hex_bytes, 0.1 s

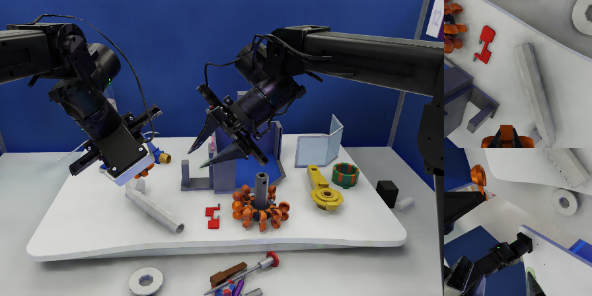R -37 290 504, -77 60 -24, 63 76 -14, 29. L -142 327 521, 42 89 19, -78 46 -42, 9. Camera 465, 0 48 88, 100 0 0

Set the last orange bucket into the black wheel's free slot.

800800800800800800A8D85E7CA80685E82F8CAFFF
